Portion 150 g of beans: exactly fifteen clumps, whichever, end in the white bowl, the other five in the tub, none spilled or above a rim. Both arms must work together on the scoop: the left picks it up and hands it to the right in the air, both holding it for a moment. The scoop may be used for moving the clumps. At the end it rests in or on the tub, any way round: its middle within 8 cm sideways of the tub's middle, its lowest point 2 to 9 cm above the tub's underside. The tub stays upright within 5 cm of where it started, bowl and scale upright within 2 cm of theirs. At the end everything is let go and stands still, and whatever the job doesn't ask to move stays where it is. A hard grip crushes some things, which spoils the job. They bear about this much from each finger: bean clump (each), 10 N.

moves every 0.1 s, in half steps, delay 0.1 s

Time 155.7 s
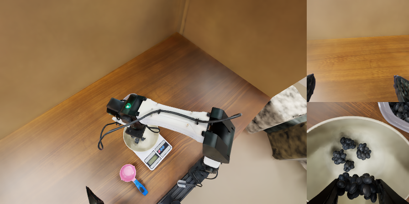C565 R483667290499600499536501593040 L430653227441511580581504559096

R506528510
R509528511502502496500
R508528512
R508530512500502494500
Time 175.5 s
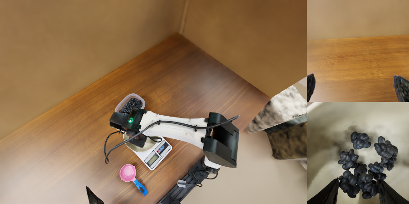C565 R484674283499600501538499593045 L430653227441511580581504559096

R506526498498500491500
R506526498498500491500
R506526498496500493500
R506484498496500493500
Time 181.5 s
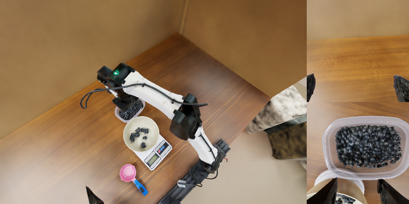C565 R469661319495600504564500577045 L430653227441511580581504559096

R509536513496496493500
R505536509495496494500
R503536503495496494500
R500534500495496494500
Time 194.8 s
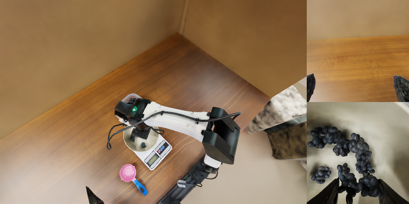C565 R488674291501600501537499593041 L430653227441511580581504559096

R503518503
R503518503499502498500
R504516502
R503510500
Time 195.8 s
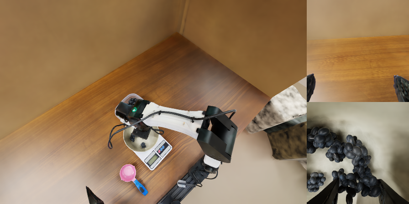C565 R489677291502600500538499593041 L430653227441511580581504559096

hold
hold
R500500497500500500505
R500500497500500500505
R499450498
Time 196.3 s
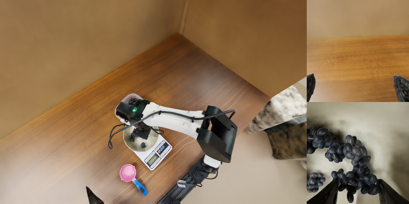C565 R489677291502600500538499593045 L430653227441511580581504559096

R499400498
R484364509502502506500
R468354518508502515500
R457388530509508516500
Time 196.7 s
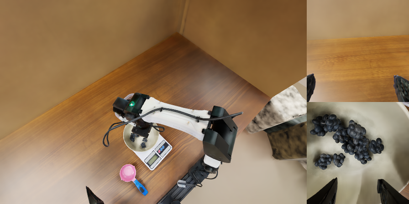C565 R490662291506600498538499593045 L430653227441511580581504559096

R449426542508514515500
R441466554504522510500
R439490558502526506500
R437496558501528507500
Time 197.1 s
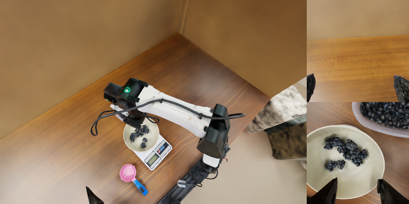C565 R480654300500600501545499589045 L430653227441511580581504559096

R437492558502528509500
R441494557502528509500
R447500555502526509500
R466518546500520503500
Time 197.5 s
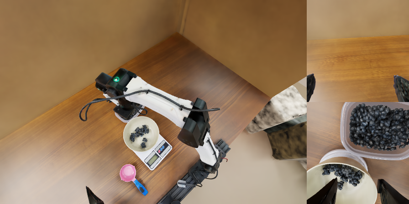C565 R470656310496600503556500583045 L430653227441511580581504559096

R482528537499514498500
R492528528497510497500
R497522521499508498500
R497516518
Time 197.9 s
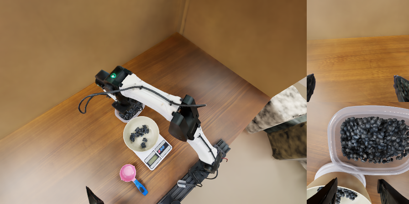C565 R469663315500600501560499580045 L430653227441511580581504559096

R498512515500504500500
R499516511
R501520507
R499518508497502497500
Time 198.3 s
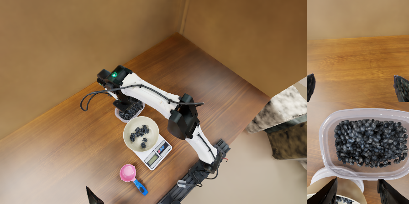C565 R469665317500600501561499579045 L430653227441511580581504559096

R501516507
R501520510
R500510506
R500506503
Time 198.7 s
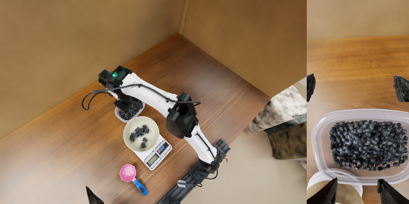C565 R469667318500600500562499578045 L430653227441511580581504559096

R499506498
R499506498
R499506498
R499506498
R499506498
R499506498
R499504498
R499504498
R499504498
R499504498
R499504498
R499504498
R499504498
R499504498
R499504498
R499504498
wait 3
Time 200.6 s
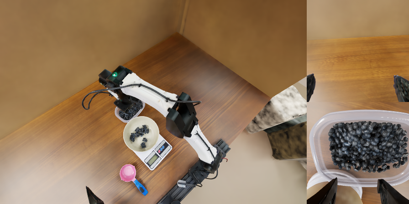C565 R469667318501600500562500579045 L430653227441511580581504559096

hold
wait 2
R491516514
R483534529
R479544537500498500500
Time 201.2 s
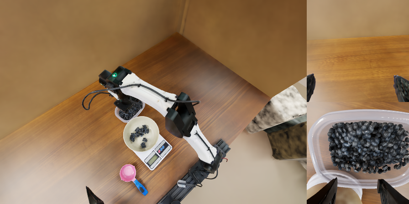C565 R469669319502600499562500579045 L430653227441511580581504559096

R480536538
R484514530504498505500
R484506522505498506500
R489504518505498506500
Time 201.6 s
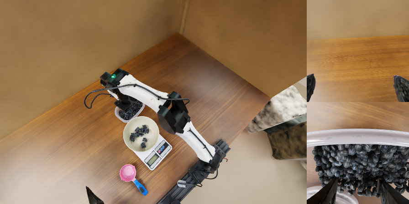C565 R467678323504600498561500579045 L430653227441511580581504559096

R492508515504500505500
R498510510
R505514506
R507520505
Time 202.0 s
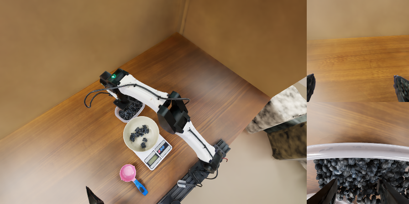C565 R465679325501600500560500580045 L430653227441511580581504559096

R508520503
R507518505
R508516503
R505510503
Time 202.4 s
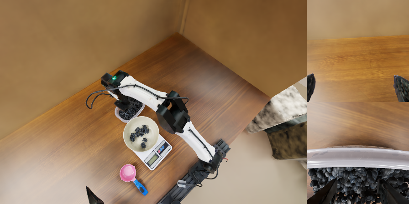C565 R465683325501600500560500580045 L430653227441511580581504559096

R507504502
R504498505
R504498505
R504498505
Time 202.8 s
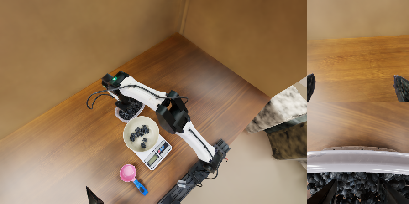C565 R466683325501600499560500580045 L430653227441511580581504559096

R504498505
R503498503
R503498503
R503498503
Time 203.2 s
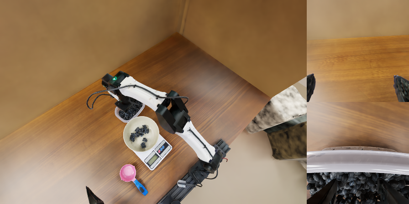C565 R466683325501600499560500580045 L430653227441511580581504559096

R503498503
R503498503
R503498503
R503498503
R503498503
R503498503
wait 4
R500504500
R501508502
R501514502
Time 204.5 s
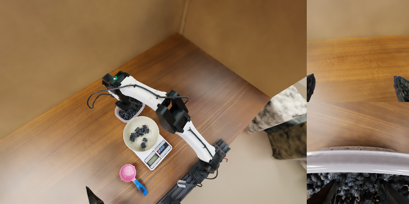C565 R466684325501600499561500579045 L430653227441511580581504559096

R503516500
R502516499
R500512497
R497506497
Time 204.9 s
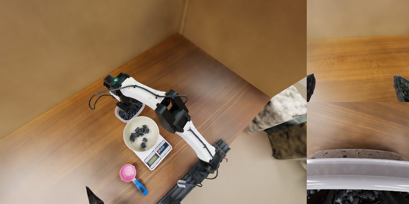C565 R467687326502600499561500579045 L430653227441511580581504559096

R499504498
R499500498501498502494
R497498497501498502494
R499498498
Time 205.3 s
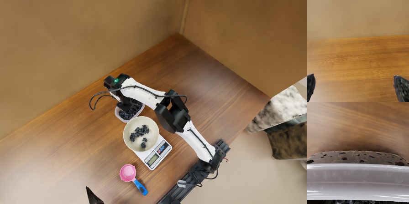C565 R467688326502600499561499579040 L430653227441511580581504559096

R499496498
R499496498
R499496498
R497496497
R497496497
R497496497
R499496498
R499496498
R499494498
R497494497
R497494497
R499494498
R499494498
R499494498
R499494498
R499494498
R497494497
R497494497
R499494498
R499494498
R499496498
R499496498
R500494500
R500494500
R500494500
R500494500
R499494498
R500494500
R502464499
R502432499
R500400494504500505500
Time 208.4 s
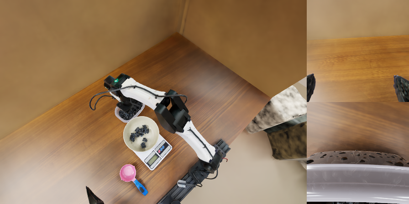C565 R469686324505600497561499580040 L430653227441511580581504559096

R493382498508502512500
R505372485509504513500
R510360475513506518500
R504386480512506516500
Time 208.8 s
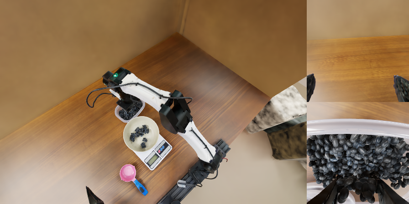C565 R470672323502600499561499579040 L430653227441511580581504559096

R503428482506504510500
R499474487
R499492490
R499490490
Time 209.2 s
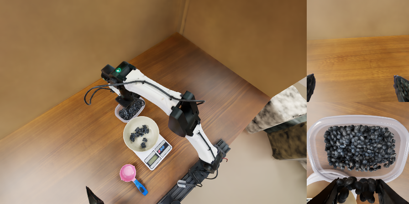C565 R471664322498600502562500579040 L430653227441511580581504559096

R498488491
R498490491
R498490491
R498490491
R499488490
R498488491
R498488491
R498488491
R498488491
R498488491
R498488491
R498488491
R496488493
R496488495
R497488497
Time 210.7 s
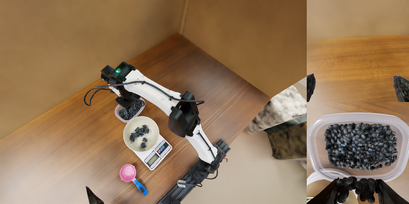C565 R471664321499600501562500578040 L430653227441511580581504559096

R496490498
R496490498
R496488498
R496488498
R496490498
R506468479503494503500
R515448460503488503500
R524436439503484503500
R526430432505480506500
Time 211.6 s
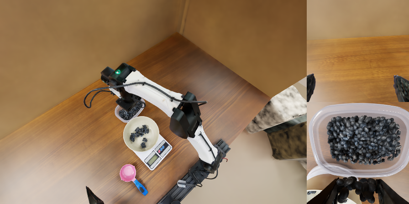C565 R473661316500600501560500580040 L430653227441511580581504559096

R529448427504480505500
R530468425503478503500
R529482424503478503500
R528486425503480503500
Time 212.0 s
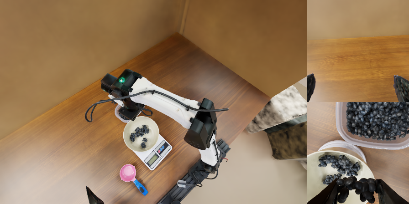C565 R479655304500600501552500585040 L430653227441511580581504559096

R528484422504480505500
R526482424502480506500
R529484424502480506500
R528486425502482506500
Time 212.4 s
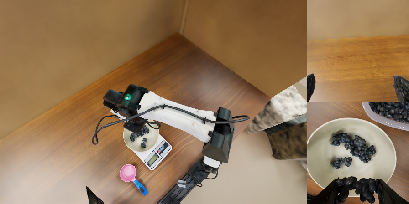C565 R485654288499600501541499591040 L430653227441511580581504559096

R521502439503486503500
R516516454503490503500
R510544481500498500500
R507562499500502497500
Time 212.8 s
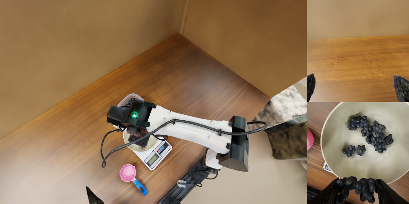C565 R488656280498600501534499594040 L430653227441511580581504559096

R506568510500506497500
R506564513499506496500
R505556514499506496500
R503538513499506496500
